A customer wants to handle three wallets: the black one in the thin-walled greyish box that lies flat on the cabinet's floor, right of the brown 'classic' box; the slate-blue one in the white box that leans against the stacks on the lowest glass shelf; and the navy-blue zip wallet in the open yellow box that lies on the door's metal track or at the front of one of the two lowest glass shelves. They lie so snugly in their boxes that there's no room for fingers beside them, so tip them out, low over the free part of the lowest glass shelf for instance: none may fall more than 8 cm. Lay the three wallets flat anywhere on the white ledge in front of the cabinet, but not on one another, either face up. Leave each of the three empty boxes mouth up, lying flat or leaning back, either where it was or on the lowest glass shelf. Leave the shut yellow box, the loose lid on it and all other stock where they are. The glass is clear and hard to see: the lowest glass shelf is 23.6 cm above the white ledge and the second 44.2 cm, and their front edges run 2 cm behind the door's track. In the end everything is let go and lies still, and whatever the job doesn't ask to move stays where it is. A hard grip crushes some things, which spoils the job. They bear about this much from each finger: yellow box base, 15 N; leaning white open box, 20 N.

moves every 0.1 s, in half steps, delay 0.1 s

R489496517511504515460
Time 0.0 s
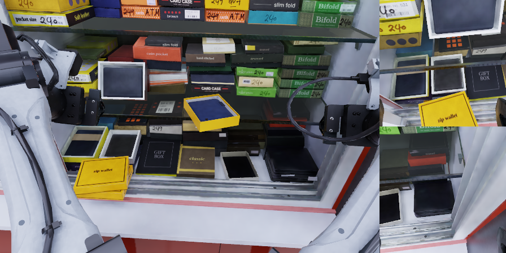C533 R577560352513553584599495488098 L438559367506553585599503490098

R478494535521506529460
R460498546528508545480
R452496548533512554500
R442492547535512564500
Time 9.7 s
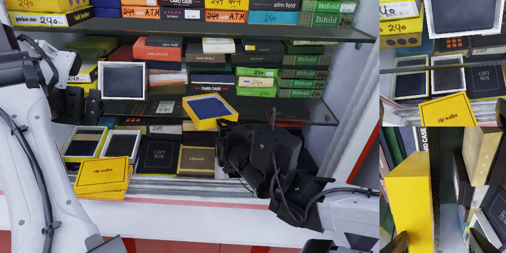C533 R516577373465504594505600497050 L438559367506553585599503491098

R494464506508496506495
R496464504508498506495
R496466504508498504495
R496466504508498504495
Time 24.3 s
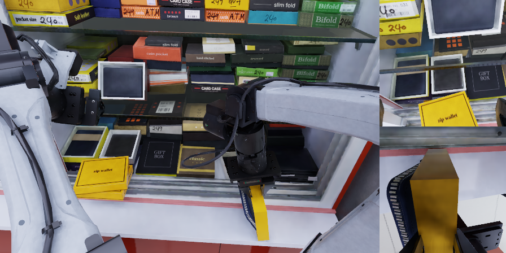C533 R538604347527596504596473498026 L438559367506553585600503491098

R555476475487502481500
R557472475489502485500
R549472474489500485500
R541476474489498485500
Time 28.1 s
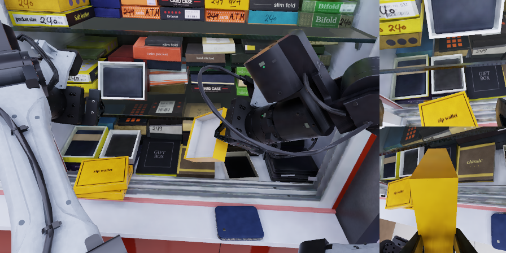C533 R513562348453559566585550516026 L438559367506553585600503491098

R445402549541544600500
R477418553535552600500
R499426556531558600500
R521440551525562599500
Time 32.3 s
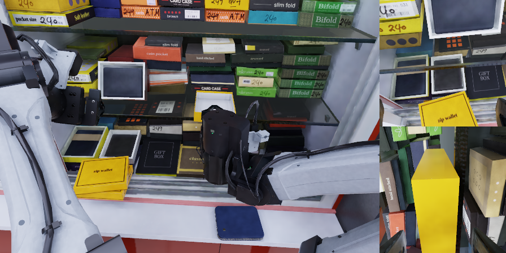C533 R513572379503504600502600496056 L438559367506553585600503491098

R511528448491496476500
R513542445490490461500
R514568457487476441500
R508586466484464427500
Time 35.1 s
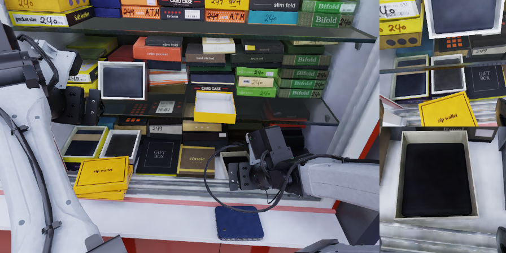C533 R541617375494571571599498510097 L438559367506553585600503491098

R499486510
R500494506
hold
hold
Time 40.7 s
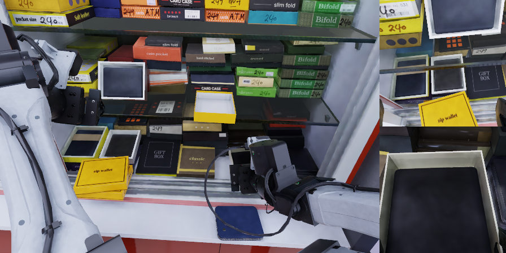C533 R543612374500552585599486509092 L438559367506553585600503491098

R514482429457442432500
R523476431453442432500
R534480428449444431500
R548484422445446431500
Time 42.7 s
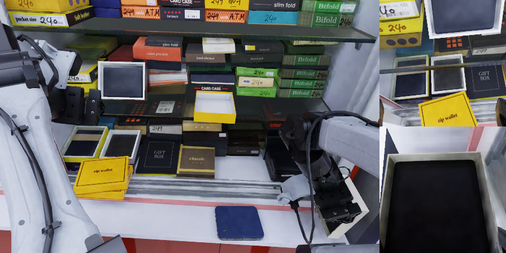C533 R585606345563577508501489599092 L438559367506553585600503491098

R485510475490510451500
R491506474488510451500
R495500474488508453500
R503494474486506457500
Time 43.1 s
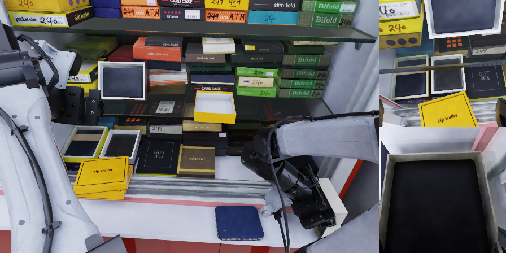C533 R578612346577564507498491600092 L438559367506553585600503491098

R507490476484504461500
R515484477482504467500
R517480477479500473500
R525476479481500481500
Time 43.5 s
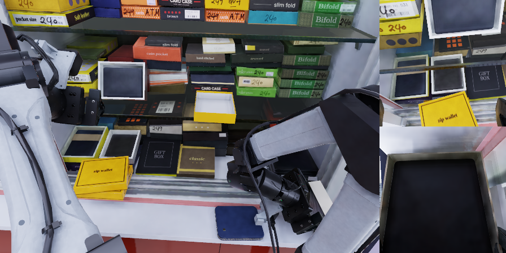C533 R576614346585553506498492600092 L438559367506553585600503491098

R529472479479498485500
R535468478481500487500
R539466474482502491500
R531470476480500491500
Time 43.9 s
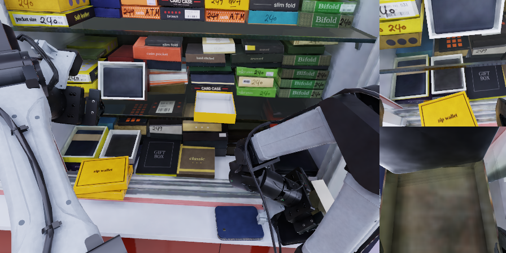C533 R578612346585552505500490600092 L438559367506553585600503491098

R523476477479498489500
R517482477475496489500
R515484477475496489500
R515484477477498489500
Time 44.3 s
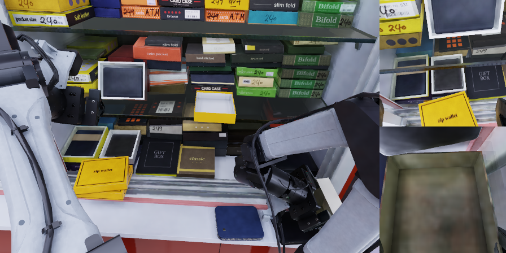C533 R580611346585552506500489599092 L438559367506553585600503491098

R515484477477498489500
R515486477479498489500
R513488481480498491500
R509490484486500493500
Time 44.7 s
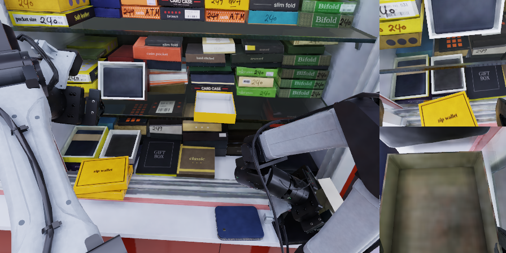C533 R581610345586550504499494600092 L438559367506553585600503491098

R504494490490500496500
R502496496
hold
hold
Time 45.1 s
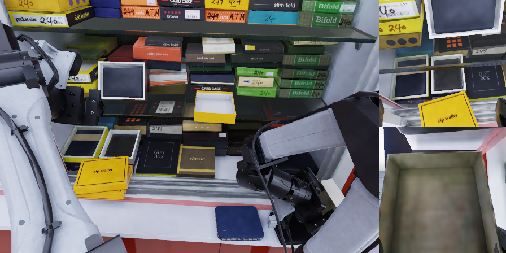C533 R582609343588548501498500600092 L438559367506553585600503491098

hold
hold
R502492496497500518500 L494498508501506520495
R504484490492500532500 L485496517504512540495
R493472482505510552500 L483496527505520560490
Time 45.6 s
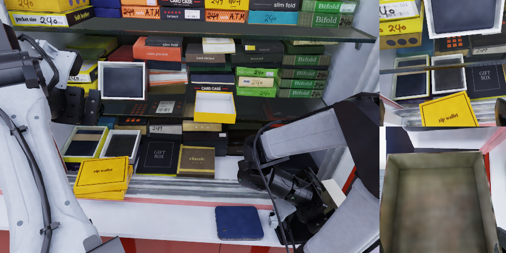C533 R583608343587550500499502600092 L438559367506553585599506489095

R475468479517516563500 L480496535506524570490
R459470480531524568500 L486498543506528578490
R447476479539530566500 L488498549508532582490
R440482491545538564500 L491502554508532584490
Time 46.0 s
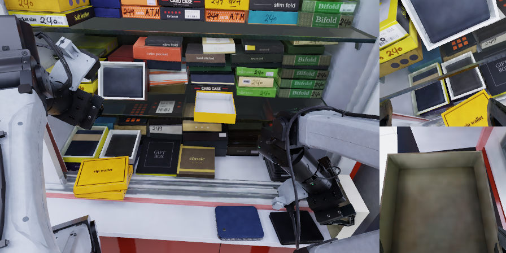C533 R582601340570571501510489599092 L439559372504552586589537474081

R438484501551546563500 L493502554508530586490
R441480515553554559500 L501502556508530586490
R441474527555556557500 L503502556510530587490
R444462537557558555500 L503504556510528587490
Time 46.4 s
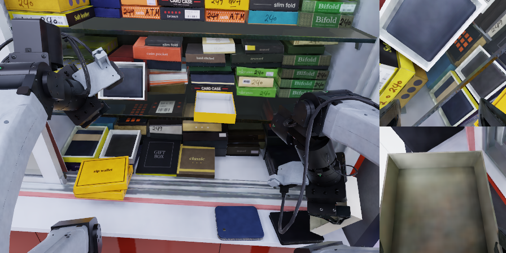C533 R576597339551586506534473590092 L443560379503550586561568459066

R448452541557560555500 L507506556508526584490
R452436546559562553500 L511504553508524579490
R452426548559562553500 L513504551508520573490
R453414550559560553500 L510510539505514558490
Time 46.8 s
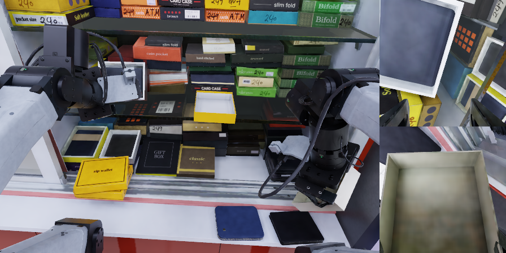C533 R572589342535592516564464568092 L448562387500549587523585452052

R455406552559560553500 L510514531502512546490
R455396560563556555500 L507514516499508526490
R453392568567552557500 L510514506498508510490
R452390588575546560500 L508510500498506504490
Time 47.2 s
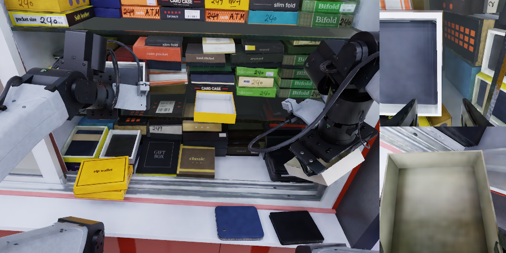C533 R568575347523592532586466538092 L451565391497550586501587450037

R449386606583540562500 L506506500500504502490
R454396626589532559500 L504504500500502502491
R457400636593528557500 L504504500500502500495
R467426637590522549500 L504504500
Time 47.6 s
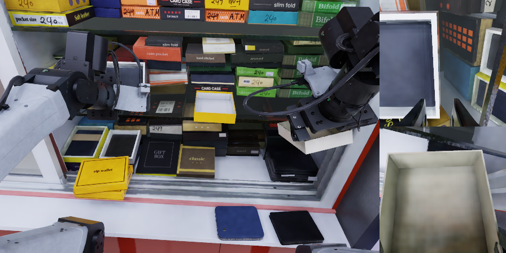C533 R564564357512583554597479511092 L451566391497551586500586449024

R473446635586518542500 L504504500
R482468627569512531500 L504504500
R488470622559508525500 L504502500
R490468614543504518500
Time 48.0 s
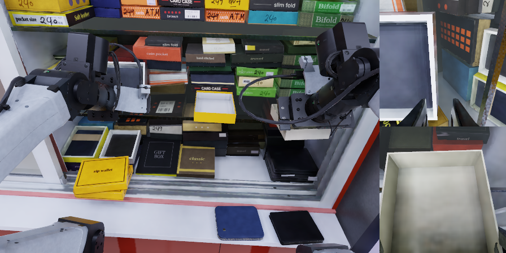C533 R562568370509571570600491496092 L451567391498551586500586449023

R491474604531502514500 L502496500
R490480584519500511500 L502496500
R493496562510500508500
R494496542508500506500
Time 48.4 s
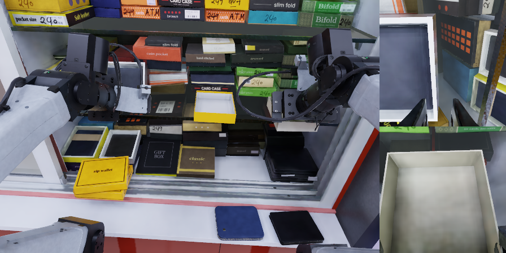C533 R563570381509567573600494493092 L451567391498551586499586449023

R492492532508500506500
R491490526510498506500
R491490524510498506500
R493490524510498504514
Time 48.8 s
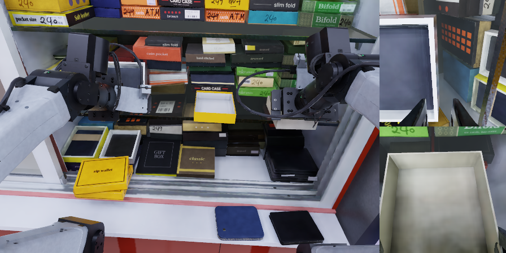C533 R563570383509568573600494493092 L451567391498551586499586449023

R491490524510498504507
R491488522510498504505
R491476516516498505500
R493470512516498505500
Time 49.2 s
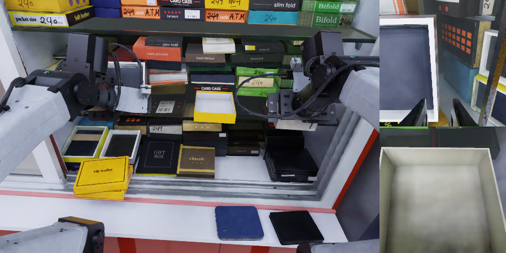C533 R563573385509570571600494493098 L451567391498551586499586449023

R496474508514500505500
R496480504510500502500
R498488502
R500496502
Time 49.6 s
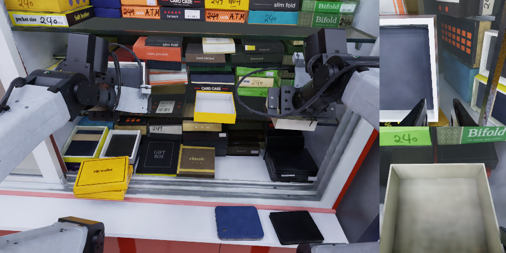C533 R562570386508565575600496493098 L451567391498551586499586449023

hold
hold
hold
R500504468490500499500 L500498506
R499506436482498499500 L501496510
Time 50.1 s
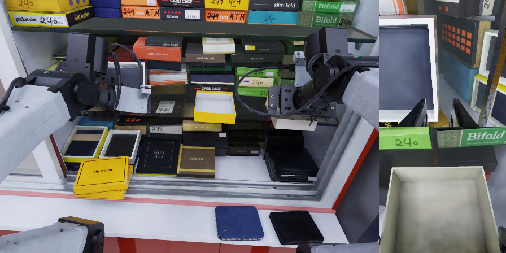C533 R562569386508565576600496492098 L451567391498551586499586449023

R489496409480498505500 L503494516
R479482399481498511500 L503492520
R447476397481492527500 L505490528504500500500
R423484398478488541500 L504486532506500498500
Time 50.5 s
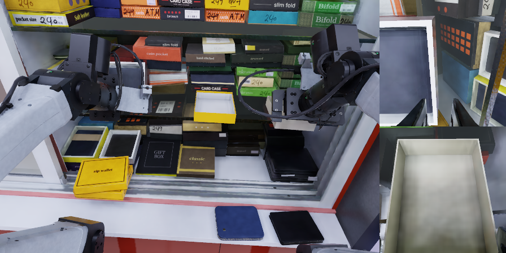C533 R560567375505569572600499493098 L452568392498552586499586448023

R391496404471482557495 L502486536508500498500
R372504411467478564495 L500488538510500499500
R360506423463476566494 L498500534504500498500
R357504433461476566494 L499512528498500500500
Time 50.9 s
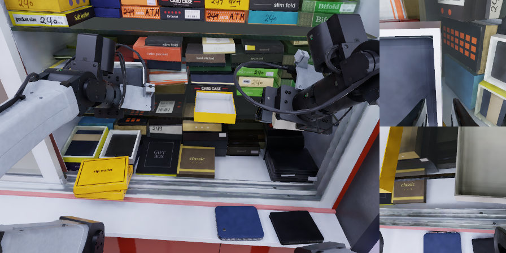C533 R544565363478573565597525504093 L453568397499551586499586449023

R367502441461476558494 L497514518496500502495
R376504450461478552494 L496510510498500502495
R404510459466482538494 L496502506500500500494
R425518468471486527494 L496502506500500500494
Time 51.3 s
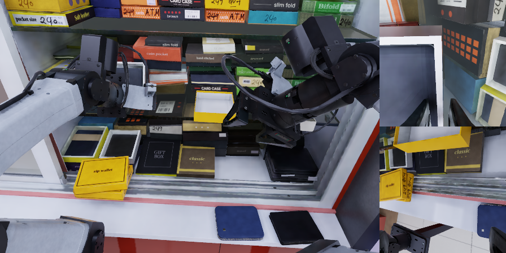C533 R523565353449572547584552512084 L453569399499551586499586449018

R463516484483494511494 L496504504500500500494
R486514499494500500494 L496504504500500500495
R500506504498502498494 L496506504498500502495
R502508504500502496494 L498504502498500502495
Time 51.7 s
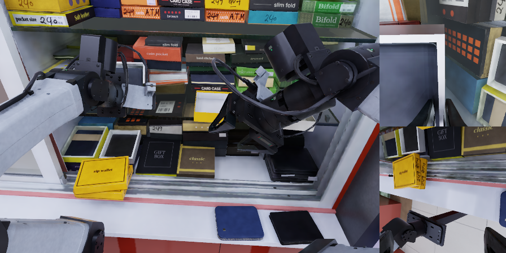C533 R517567351442572538580559510075 L453569400499551586500586449010

R502508502498500496494
R502508502500500496494
R502508502498500496494
R502508502
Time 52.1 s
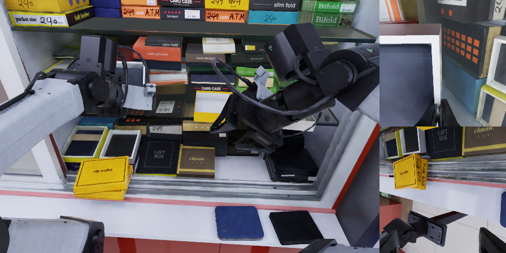C533 R517567351442572538580560510067 L453570400499551586499586449004

R502508502
R502506500
R502504500
R502504498
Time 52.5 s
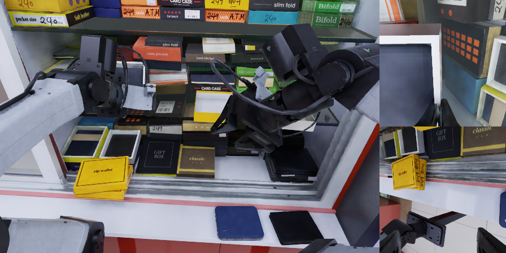C533 R517567351443572538580559509065 L453570400499551586499586449004

R502504498
R502502496
R502502496
hold
hold
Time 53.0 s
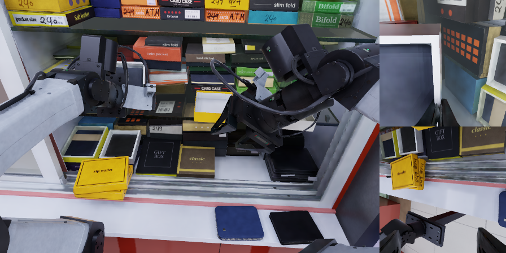C533 R517568351443573538581559509065 L453570400499551586499586449004

hold
hold
L501498488496498500500
L501496474492498502500
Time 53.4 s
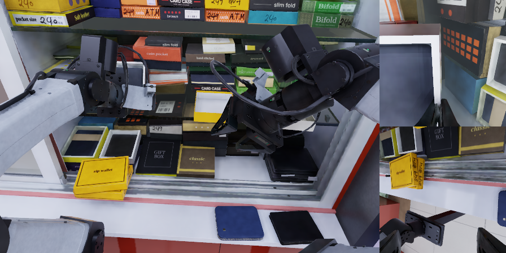C533 R517568351443573538581558509065 L453570400499552586499586448004

L504488466492498500500
L504480462
L508462468502500498500
L509446478510500499500
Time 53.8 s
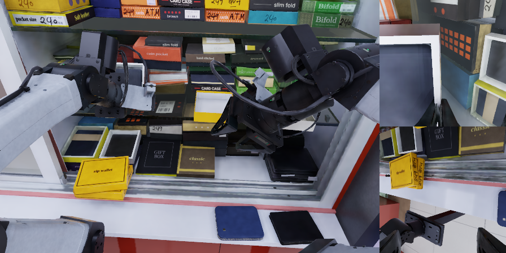C533 R517568351443573538581558509065 L453569396498556583498583444004

L507448488514500497500
L504458494514500497500
L502470496510498497500
L502474498510498497500
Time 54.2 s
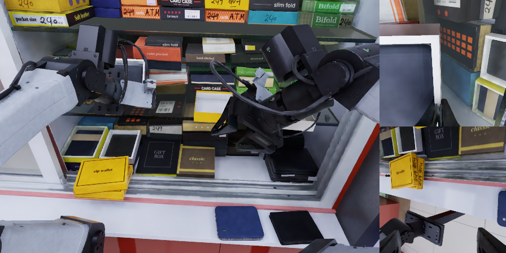C533 R517568351443573538581558509065 L453566395498555583498583445004

L502472498510498497500
L504472500512500497500
L504472500510500497500
L502476500510500497500
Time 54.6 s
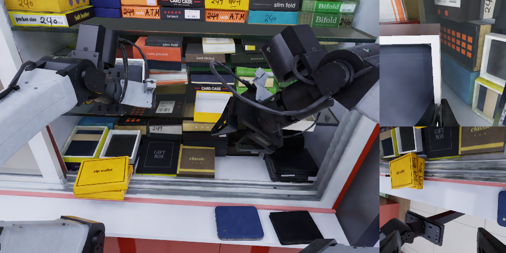C533 R517568351443573538581558509065 L453565394498555584498584445004

L502484504508500498500
L502492504
hold
hold
